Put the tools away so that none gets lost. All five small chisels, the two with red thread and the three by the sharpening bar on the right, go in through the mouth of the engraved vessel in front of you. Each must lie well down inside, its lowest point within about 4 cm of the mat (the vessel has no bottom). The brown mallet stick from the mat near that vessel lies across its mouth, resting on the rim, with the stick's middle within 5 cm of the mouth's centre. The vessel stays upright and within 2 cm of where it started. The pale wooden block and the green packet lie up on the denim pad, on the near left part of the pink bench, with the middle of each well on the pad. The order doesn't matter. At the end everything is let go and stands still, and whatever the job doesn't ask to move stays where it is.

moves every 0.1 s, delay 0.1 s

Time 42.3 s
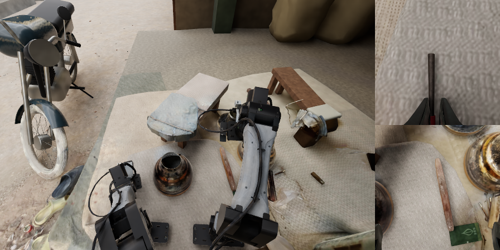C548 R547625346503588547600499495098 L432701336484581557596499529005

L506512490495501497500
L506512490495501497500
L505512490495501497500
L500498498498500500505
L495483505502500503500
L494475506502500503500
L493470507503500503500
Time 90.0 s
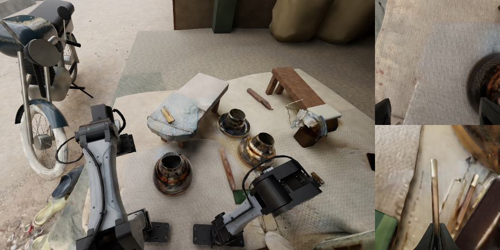C548 R589694329474582551587497549005 L435638338483591538593503536079

R476465506495496494500
R471478502493497497500
R474489498493499501500
R465485499491498500500
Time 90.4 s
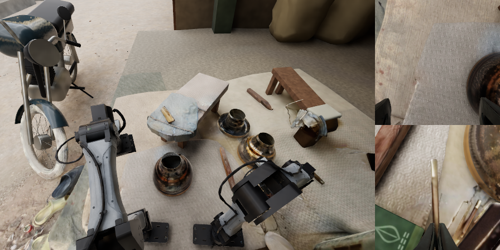C548 R580683331477585547583492555005 L435638338483591538593503536079

R456479501490497499500
R447470504491495496500
R450466505492497494500
R450468505492498495500
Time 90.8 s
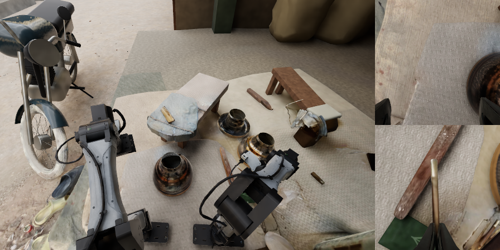C548 R562673333476590538576493565005 L435638338483591538593503536079

R451469506491499495500
R459472507493500496500
R466475507494502496500
R469479506494503496500
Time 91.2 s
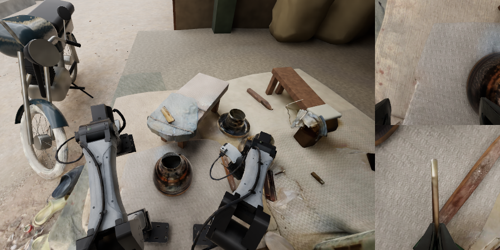C548 R545665334477593529570495572005 L435638338483591538593503536079

R482485505496504497500
R481485505496504497500
R476484505495502497500
R467480507495500496500
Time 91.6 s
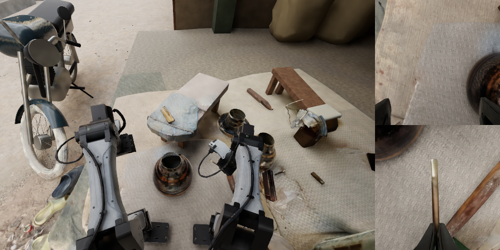C548 R535660334478595524567497574005 L435638338483591538593503536079

R480486507497503497500
R480488507496504497500
R475489507494503496500
R466485509494500496500
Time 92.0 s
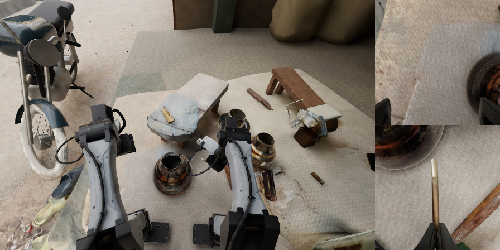C548 R523655334480597517563499578005 L435638338483591538593503536079

R478489509496503496500
R478490508497503496500
R473488506497502495500
R464486508497500495500
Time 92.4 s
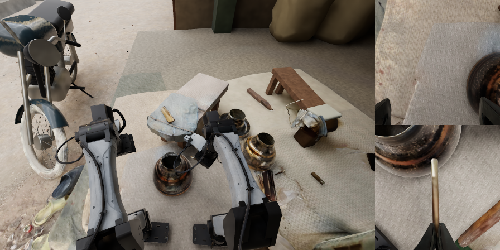C548 R513652335483598512559500581005 L435638338483591538593503536079

R475490508498502496500
R475494509498503495500
R474495508497502495500
R471495508497501495500
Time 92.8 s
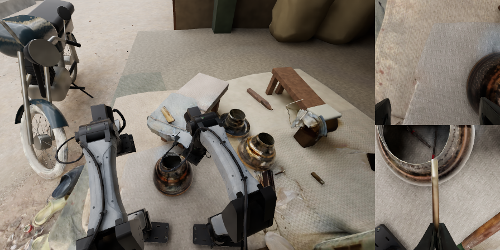C548 R502649335486599509555500583005 L435638338483591538593503536079

R476497508498502495500
R482500508499502495500
R486502509499503495500
R489504509499502495500
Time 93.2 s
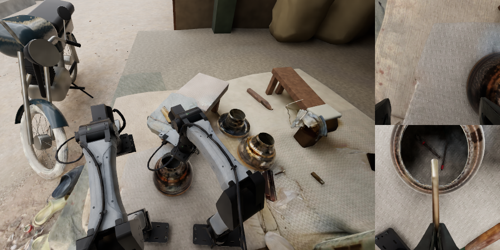C548 R495649336489599507554500584005 L435638338483591538593503536079

R490504509499502496500
R491503508499502496500
R492503508499501497500
R492503507500501497500
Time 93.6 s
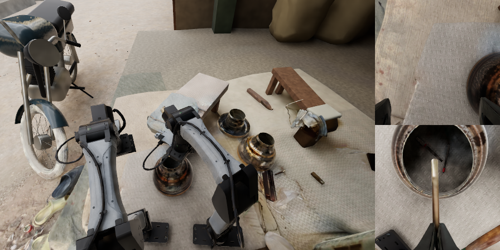C548 R492650337492600505553501585005 L435638338483591538593503536079

R497502505
R500501504501502499500
R502501504
R502501503
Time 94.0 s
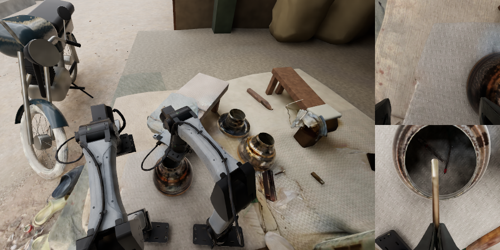C548 R491651337492600504553501585005 L435638338483591538593503536079

R502501503
R502501503
R502501503
R502501503
R501501503
R500501502
R500501502
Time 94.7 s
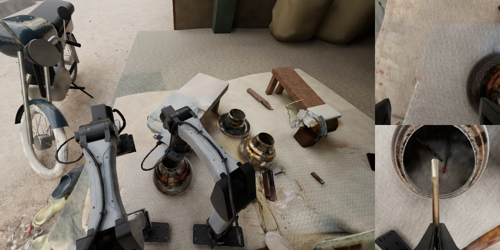C548 R491651337493600505554500584005 L435638338483591538593503536079

R500501502
R500501502
R499501502
hold
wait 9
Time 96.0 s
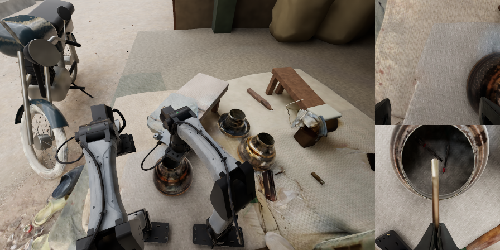C548 R491651337494600504554500584005 L435638338483591538593503536079

hold
R498507503498500498500
R497515505497500495500
R493521507495500493500
R491522507495500492500
R488521507495500491500
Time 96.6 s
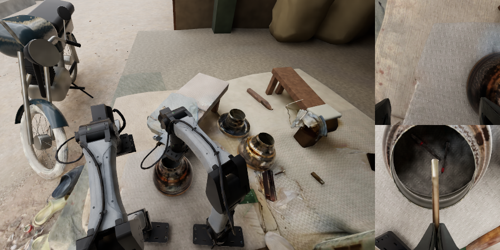C548 R490657340499600500555501584005 L435638338483591538593503536079

R487519507495500491500
R489521507497500494500
R490523505498500496500
R494516502
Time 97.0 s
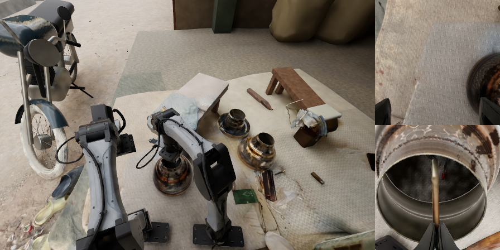C548 R486664343507600495555501584005 L435638338483591538593503536079

R497518497498500497500
R499520495
R500522494498499498500
R501519493497499498500
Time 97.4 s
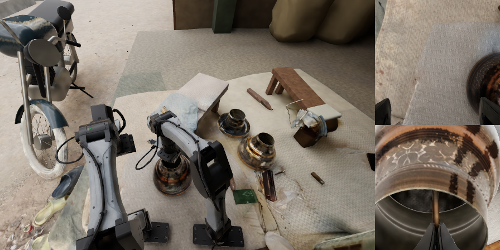C548 R484670345507600496555499583005 L435638338483591538593503536079

R502516493497499497500
R501514494497499498500
R501514494498499498500
R501514493497499498500
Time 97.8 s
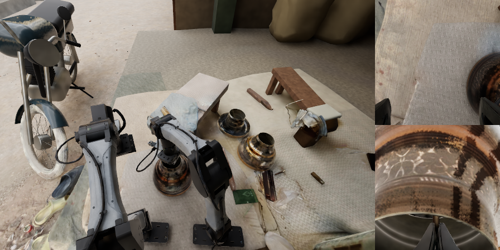C548 R484673345507600496555499583005 L435638338483591538593503536079

R501514493497499498500
R501514493497499498500
R501511492497499498500
R502508492497499498500
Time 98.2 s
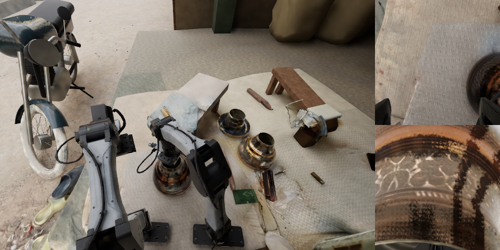C548 R484675345507600496555499583005 L435638338483591538593503536079

R501506493498499498514
R501506493498499498507
R501506493498499498500
R502506493498500498500
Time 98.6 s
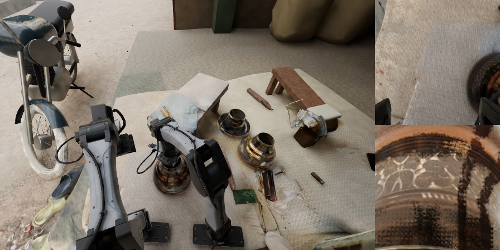C548 R483676345507600496555499584012 L435638338483591538593503536079

R503506493498500498500
R502504495
R501503496
R501503496
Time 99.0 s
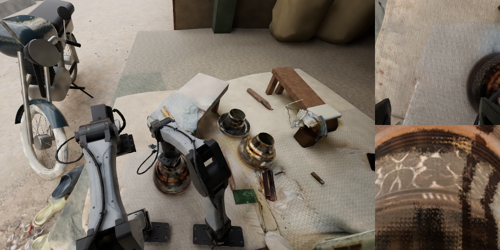C548 R484676344508600495555500583012 L435638338483591538593503536079

R501503496
R501503496
R501503496
R501503496
R501502496
R500501497
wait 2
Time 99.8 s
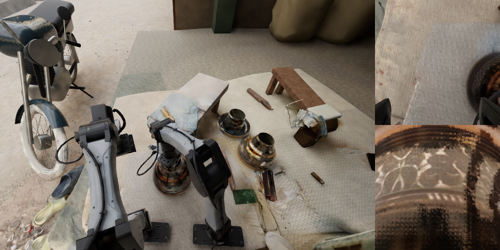C548 R484677343509599494555500584012 L435638338483591538593503536079

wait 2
R499483502502500503500
R498467505504500506500
R495452508506500509500
R493442509508500512500
R508447505510505512500
R523457501511510512500
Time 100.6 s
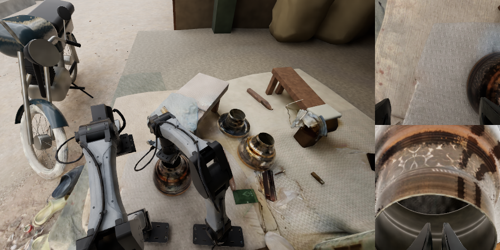C548 R483665345504600499555499583012 L435638338483591538593503536079

R526470499508510510500
R531482496506509508500
R534491496506508507500
R542492495507508507500
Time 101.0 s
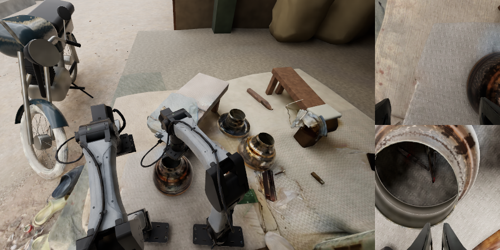C548 R494660344497600507565497576012 L435638338483591538593503536079

R529490497506505506500
R529492497506504506500
R532499498506504506500
R541501496507507506500
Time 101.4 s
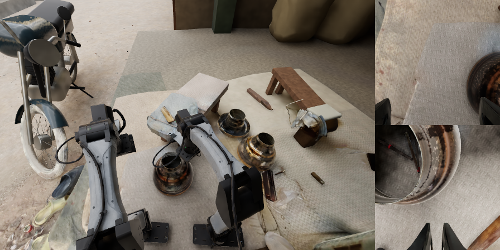C548 R504659343494599513571495570012 L435638338483591538593503536079

R528497496506503505500
R527498496506503505500
R530502498507504505500
R539505496507506505500
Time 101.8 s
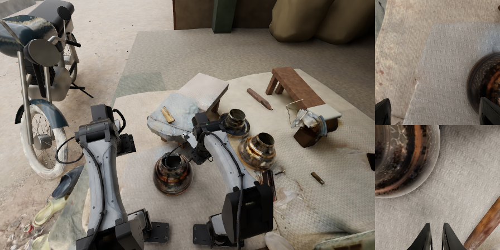C548 R517661342493598519578494562012 L435638338483591538593503536079

R526500496506503504500
R525501497506502504504
R529504498508503505500
R537507497508505505500
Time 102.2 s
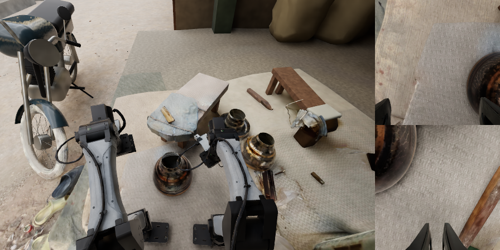C548 R527664342492597524583493555014 L435638338483591538593503536079

R524502497507502504500
R523502498507501504500
R528504498508503504500
R536506497509505503500
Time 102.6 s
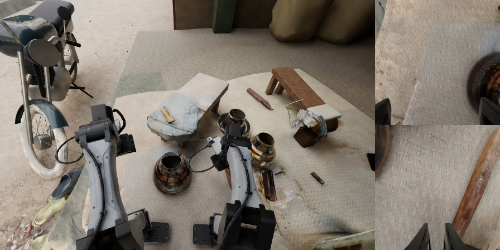C548 R540668341492595531589492546015 L435638338483591538593503536079

R523502498507501503500
R521504498507501503500
R526507500508502504500
R533512497507505504500
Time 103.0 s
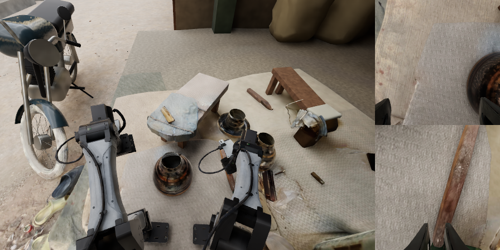C548 R550671340493593537592491538015 L435638338483591538593503536079

R523509498506502504500
R523510498506502504500
R528509499508503504500
R535512498508505504500
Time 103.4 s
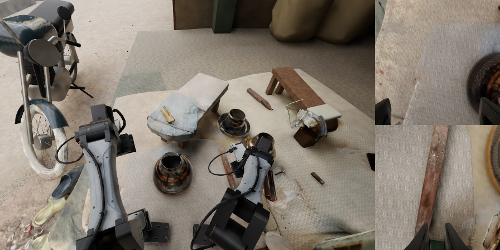C548 R559675339494591541595492531015 L435638338483591538593503536079

R522508498506502504500
R522508498507502503500
R527509499509503503500
R535513497510505504500
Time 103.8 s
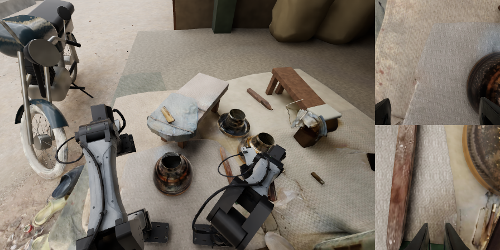C548 R570679338496588546597492523015 L435638338483591538593503536079

R522509498507502504500
R522508499508502503500
R527509500510504502500
R535513497511507503500
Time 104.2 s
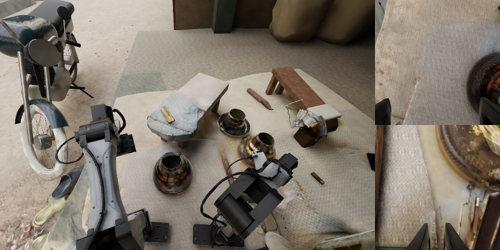C548 R582685337499585553599493514015 L435638338483591538593503536079

R522510497508504504500
R519512498508504504500
R520512500510505503500
R520515497509506504500
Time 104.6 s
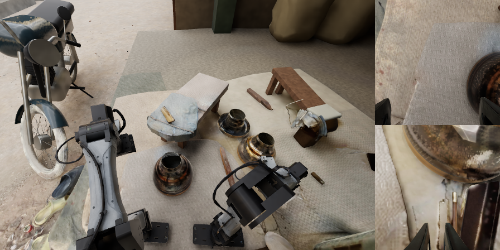C548 R590690336501582557600494507015 L435638338483591538593503536079

R514514496508506506500
R508512499507504505500
R504510500506503504500
R500509500505502504500
